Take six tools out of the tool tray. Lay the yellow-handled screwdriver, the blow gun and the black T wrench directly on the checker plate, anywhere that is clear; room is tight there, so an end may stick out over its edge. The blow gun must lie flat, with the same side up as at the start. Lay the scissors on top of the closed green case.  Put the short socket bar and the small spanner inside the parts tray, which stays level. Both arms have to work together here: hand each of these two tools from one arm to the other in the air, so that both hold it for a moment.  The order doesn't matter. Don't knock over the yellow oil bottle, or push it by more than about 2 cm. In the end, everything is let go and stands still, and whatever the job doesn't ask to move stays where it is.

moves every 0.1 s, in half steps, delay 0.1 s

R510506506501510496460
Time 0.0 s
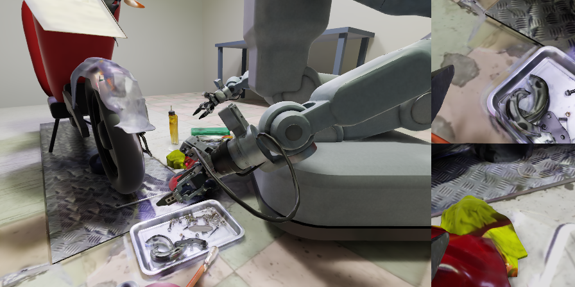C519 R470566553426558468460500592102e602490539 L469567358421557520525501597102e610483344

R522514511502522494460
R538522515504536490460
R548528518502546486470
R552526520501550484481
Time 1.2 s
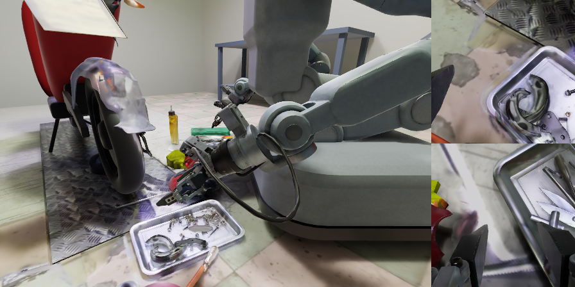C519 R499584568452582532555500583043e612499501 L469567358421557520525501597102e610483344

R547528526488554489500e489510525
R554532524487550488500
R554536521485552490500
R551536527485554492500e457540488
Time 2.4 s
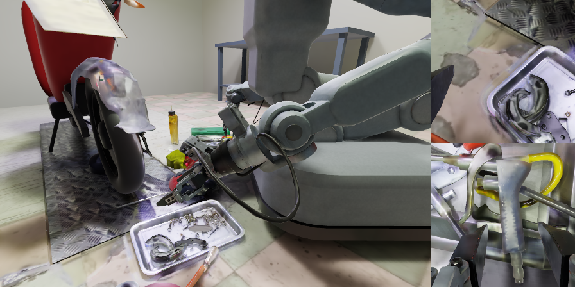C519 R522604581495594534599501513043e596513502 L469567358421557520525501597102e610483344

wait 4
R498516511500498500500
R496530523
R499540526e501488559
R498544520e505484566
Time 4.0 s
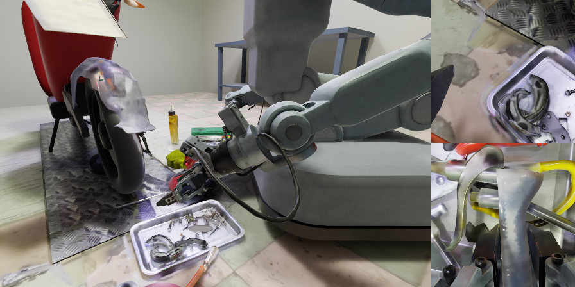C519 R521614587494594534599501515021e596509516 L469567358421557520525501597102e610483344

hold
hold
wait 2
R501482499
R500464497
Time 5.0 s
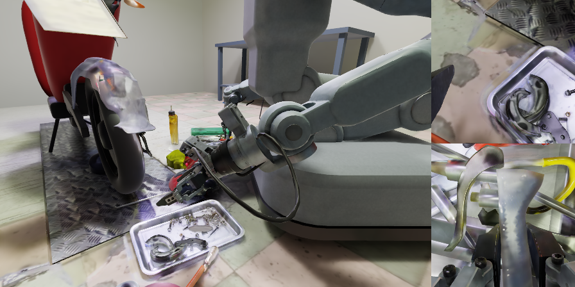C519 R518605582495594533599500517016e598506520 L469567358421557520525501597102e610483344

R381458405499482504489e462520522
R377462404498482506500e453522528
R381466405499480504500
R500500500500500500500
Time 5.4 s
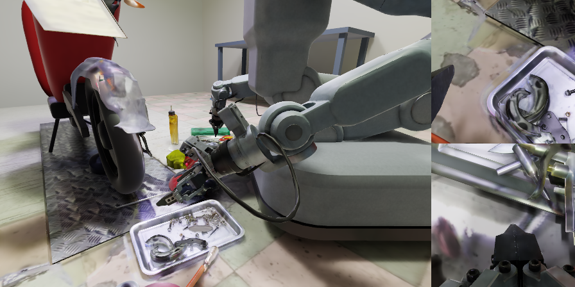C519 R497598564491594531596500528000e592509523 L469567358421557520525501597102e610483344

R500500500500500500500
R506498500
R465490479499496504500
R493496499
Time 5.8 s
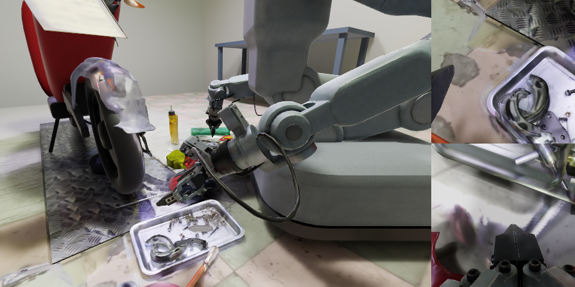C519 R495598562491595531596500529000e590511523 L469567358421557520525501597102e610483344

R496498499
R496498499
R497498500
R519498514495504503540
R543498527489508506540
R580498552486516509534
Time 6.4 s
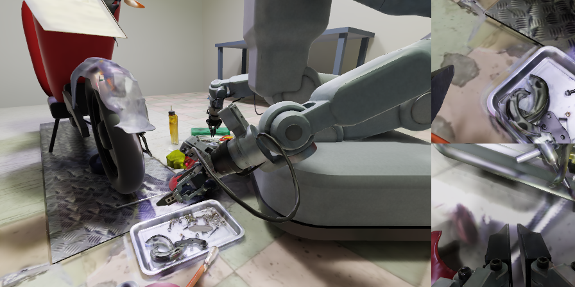C519 R497598563489595528596503527017e592509523 L469567358421557520525501597102e610483344

R599496564484522512515
R597502565486520509500e565436517
R581508556489518506500e548440527
R548526540495510503500
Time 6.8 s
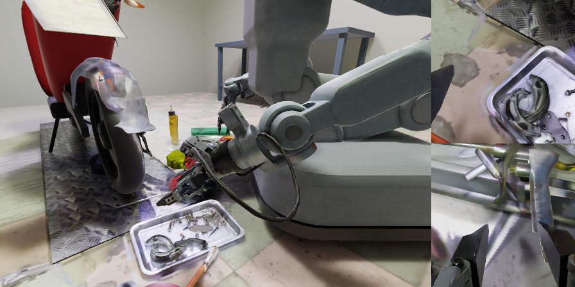C519 R514599574483597518598515512042e604500524 L469567358421557520525501597102e610483344

R520540526
R503528511
R499510504e495496514
Re499494513
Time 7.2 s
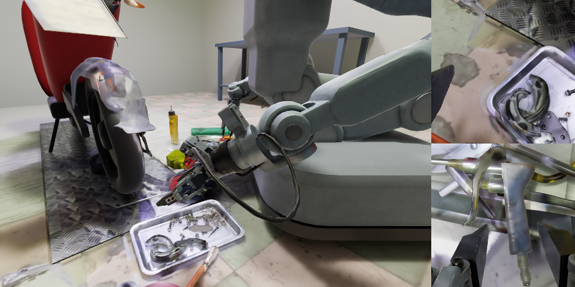C519 R517604577483597518598515510042e605497526 L469567358421557520525501597102e610483344

hold
hold
hold
R503516505499498504500
R505534510498496511500
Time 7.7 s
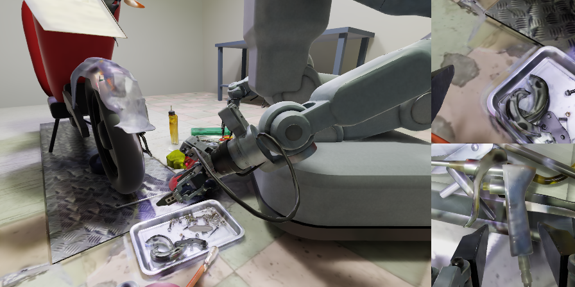C519 R516604577482597517598516511042e605497527 L469567358421557520525501597102e610483344

R509546511499498507500
R506550508499500501500e488500519
R495540503e484500524
R496528504
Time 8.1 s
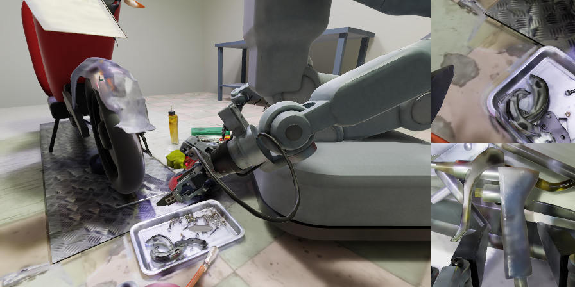C519 R517612579477596516597521512042e604497528 L469567358421557520525501597102e610483344

R497514500500500500460
R499504501500500500460
R497500503500500500470
R499500501500500500480
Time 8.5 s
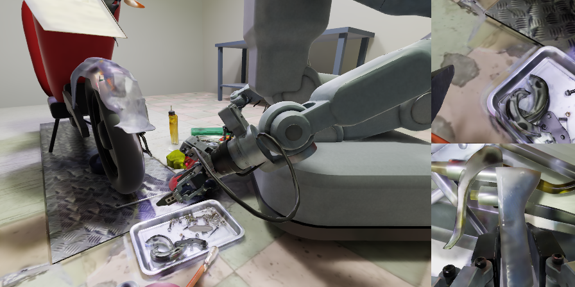C519 R516615579477596516597521512021e603497530 L469567358421557520525501597102e610483344

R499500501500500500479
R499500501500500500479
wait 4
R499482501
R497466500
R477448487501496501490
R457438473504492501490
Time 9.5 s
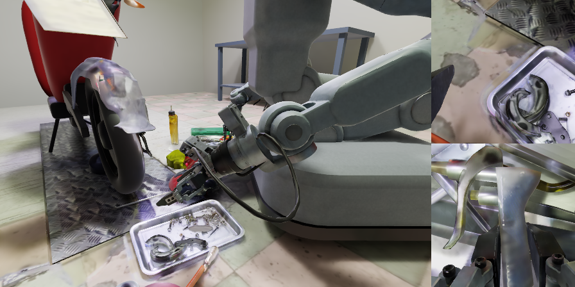C519 R516610578479596516597519512021e603496531 L469567358421557520525501597102e610483344

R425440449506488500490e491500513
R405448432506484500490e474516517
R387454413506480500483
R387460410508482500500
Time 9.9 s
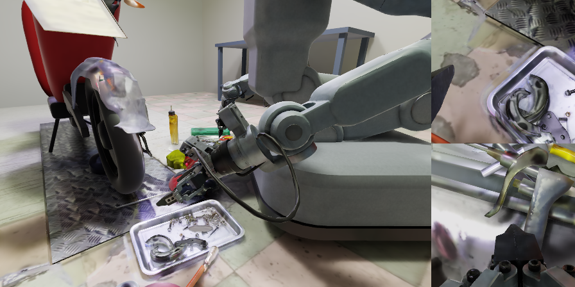C519 R501600567480596519596516522000e600498532 L469567358421557520525501597102e610483344

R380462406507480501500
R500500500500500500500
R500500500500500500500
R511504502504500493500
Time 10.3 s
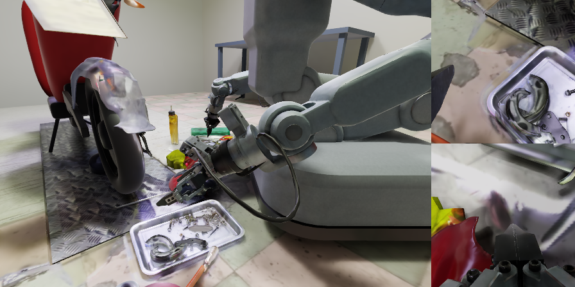C519 R492597560479596520595515527000e593503533 L469567358421557520525501597102e610483344

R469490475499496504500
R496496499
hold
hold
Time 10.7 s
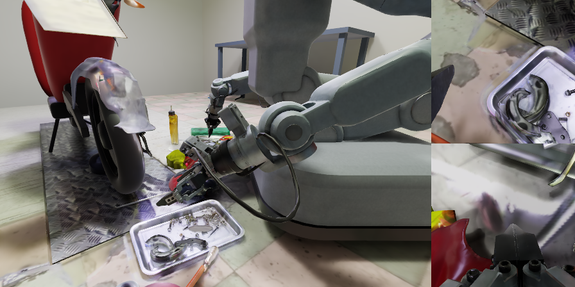C519 R490597558479596520595515528000e593503533 L469567358421557520525501597102e610483344

hold
R513500503506506500540
R525504508510514498540
R545510510517524496534
R556510518522530496515
R564512512522534493500
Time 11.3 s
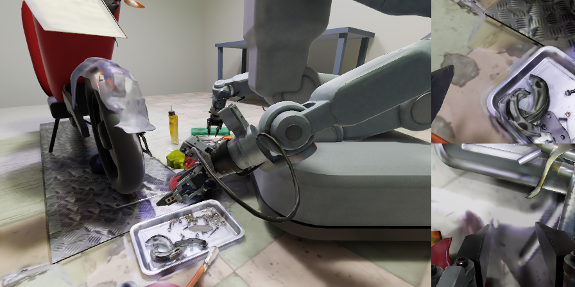C519 R497597562484593533598511517039e595505529 L469567358421557520525501597102e610483344

R565512515522534490500
R547518513517528493500
R536524516512520495500
R522532517505512497500
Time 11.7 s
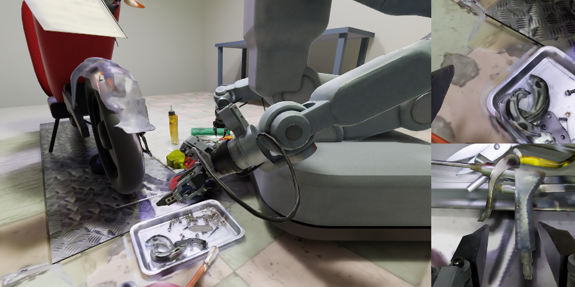C519 R508599567497587549600505496042e595508521 L469567358421557520525501597102e610483344

R511538518
R503526511e491500516
R503510505e495498514
hold
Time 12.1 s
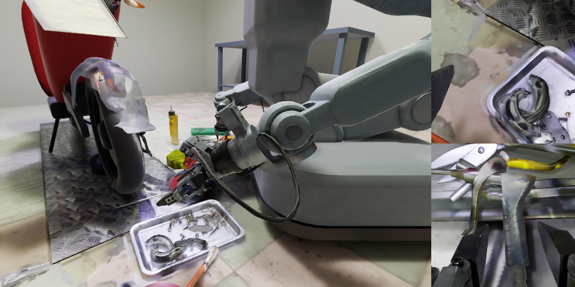C519 R510605569500586550600505492042e594509520 L469567358421557520525501597102e610483344

hold
hold
R505516507500500492500
R507530517499502486500
R501536525499502489500
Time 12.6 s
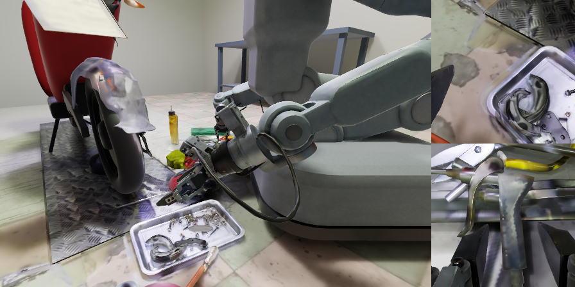C519 R511607570503586550600501492042e592510522 L469567358421557520525501597102e610483344

R501540525500500492500
R504534520
R504526514
R502512507500500500460
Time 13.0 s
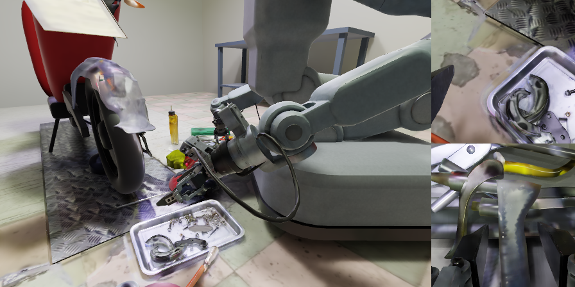C519 R511614575508586550600496492042e587513523 L469567358421557520525501597102e610483344

R500504503500500500460
R503504500500500500470
R503502500500500500480
R503502500500500500480
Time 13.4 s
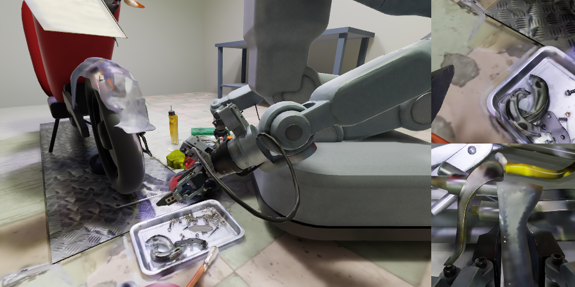C519 R511614575507586550600496492021e586513523 L469567358421557520525501597102e610483344

R503502500500500500480
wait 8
R503494500
R503486500
R500480500
R497476503
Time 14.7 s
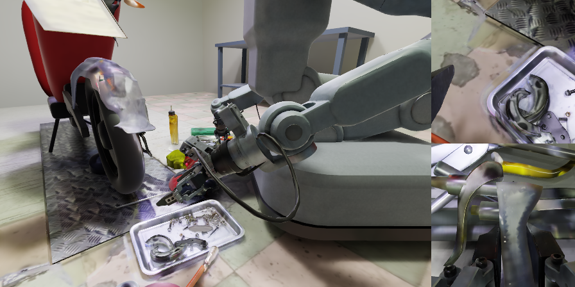C519 R512613575508586550600496492021e587512524 L469567358421557520525501597102e610483344

R496484504
R497492503
R497496503
R497496503
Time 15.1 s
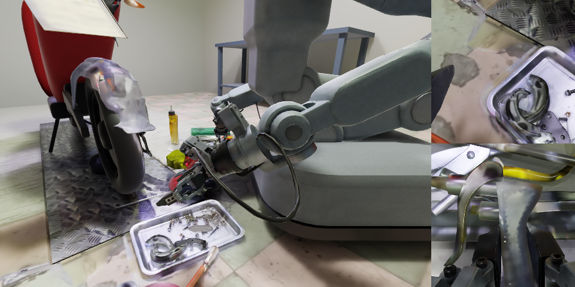C519 R512611575507586550600496492021e588512524 L469567358421557520525501597102e610483344

R499496504
R499496504
R497496503
R499498501
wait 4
R497484497
R493466493
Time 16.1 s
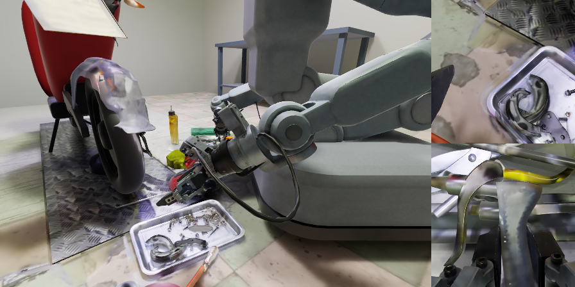C519 R511610575507586550600496492021e588512524 L469567358421557520525501597102e610483344

R466454475497492500490
R441450458496484502490
R413450436493478505490
R398450422493476505490
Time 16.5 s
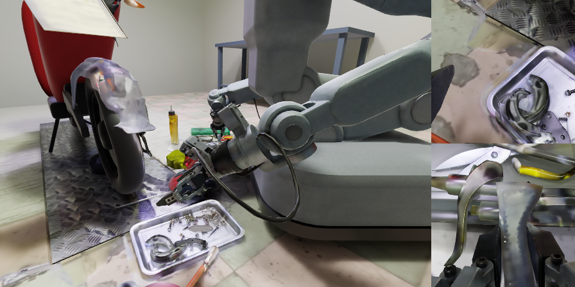C519 R504601569504587549600496499021e586512525 L469567358421557520525501597102e610483344

R389456414493474505490e450532485
R386462415493472505490e442536478
R387476407492474503490
R387480407495474503490
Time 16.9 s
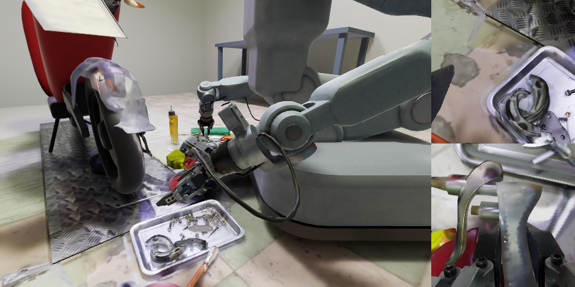C519 R480593551493590544598498520021e575518523 L469567358421557520525501597102e610483344

R385490406495474503490
R388498406494474500490
R390506407494474500490
R390512407495474503490e416522465
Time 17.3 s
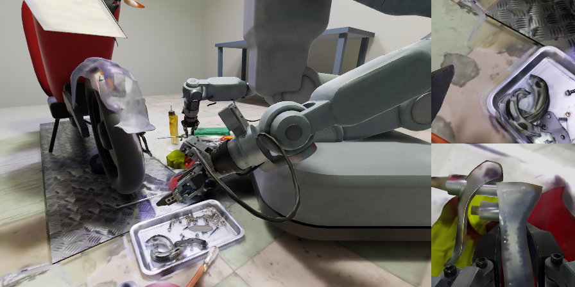C519 R461591535485591539593500536021e561523521 L469567358421557520525501597102e610483344

R394526408495474503490e417516467
R398536407494474500490
R402552418494472500490
R405562423493472502490
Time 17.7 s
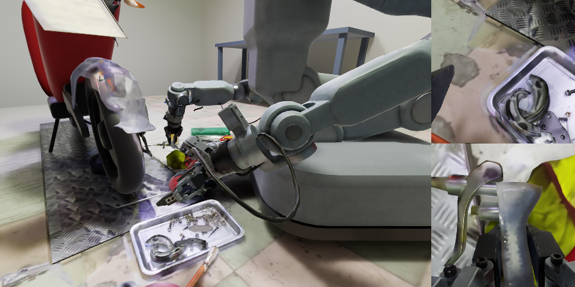C519 R439597518477592532585504553021e545525515 L469567358421557520525501597102e610483344

R425572446496476502490
R435576461496480502490
R456572477496484502490e452490511
R468562485497488500490e460488515
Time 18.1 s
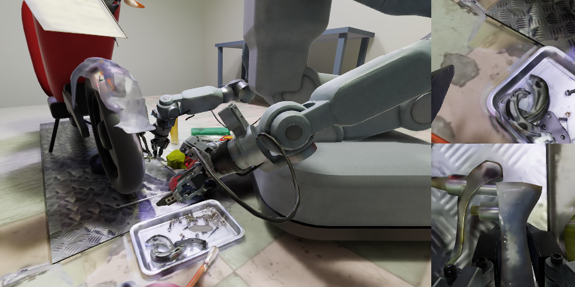C519 R423610507469592523575509566021e532525513 L469567358421557520525501597102e610483344

R483548498500494500490
R493536499
R501520499
R503508497
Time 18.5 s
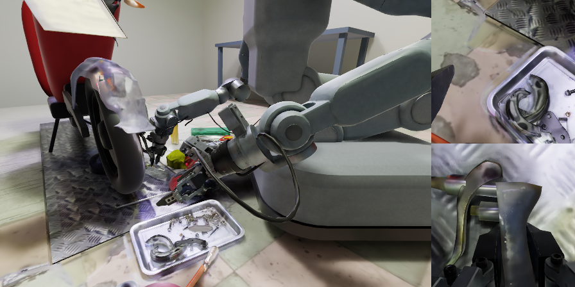C519 R420619506468592521572510568020e527524515 L469567358421557520525501597102e610483344

hold
hold
R501502499500498500517
R501502499500498500517
R500502500500500500514
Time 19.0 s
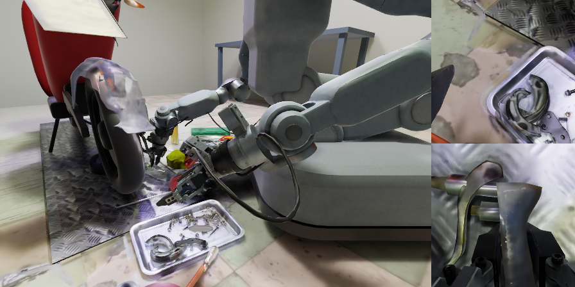C519 R420619506468592521572510569026e527524514 L469567358421557520525501597102e610483344

hold
hold
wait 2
R504474501500498500500
R509446505
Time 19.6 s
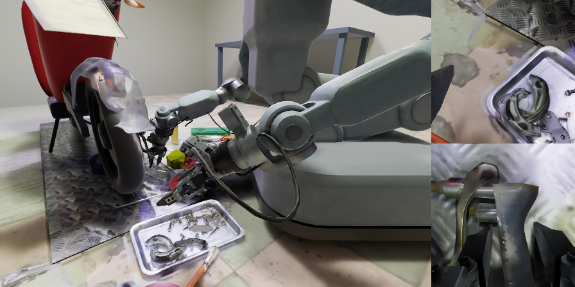C519 R421618506468593521572509569035e529523517 L469567358421557520525501597102e610483344

R525424535503492503500
R539414564506486502500
R565426590507484501495
R575436593506482502495
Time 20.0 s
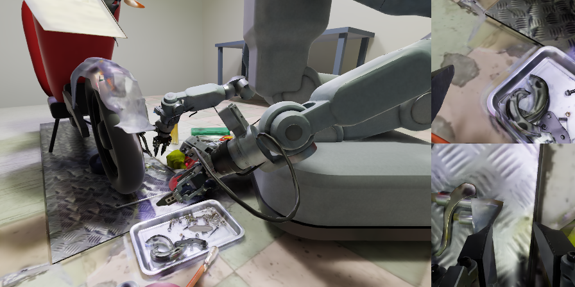C519 R428603517466592521566507575034e540519529 L469567358421557520525501597102e610483344

R592458595506482502500e599436618
R599470593504482504500e600418619
R609482594506482502500
R613490593504482501500
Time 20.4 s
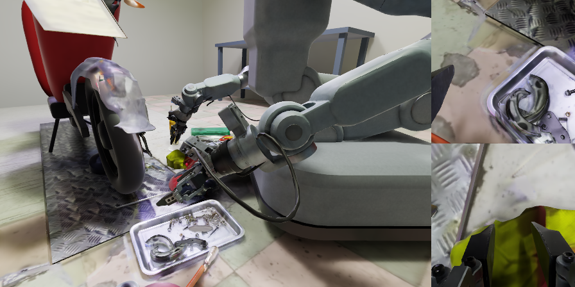C519 R444597534461590520556506582031e556508548 L469567358421557520525501597102e610483344

R616496592504482501500
R616498595506484500500
R620504594506484500500
R619504595506484500500
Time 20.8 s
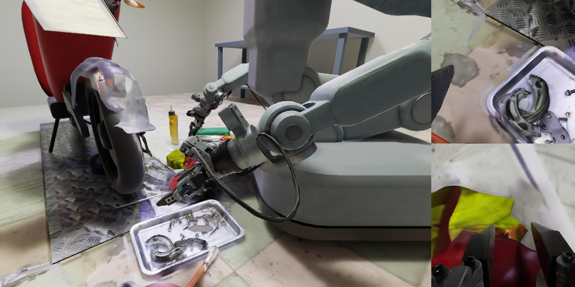C519 R468595555456588516544506590031e574482565 L469567358421557520525501597102e610483344

R623508596506484500500
R623508599506484500500
R628512600507486498500
R623510602506486500500e542438495
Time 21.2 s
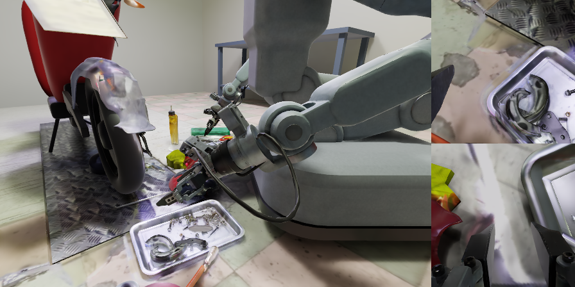C519 R490596572452587513533504594031e582461571 L469567358421557520525501597102e610483344

R625512600506486500500e542454489
R625512606506488500500
R622512603506488500500
R618512605507488501500
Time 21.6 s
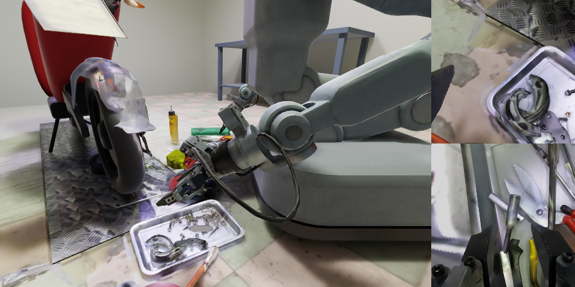C519 R510598588449586509522503597031e588454570 L469567358421557520525501597102e610483344

R600516589504490501500
R585520576503492500500
R540526552
R512532535503498500500
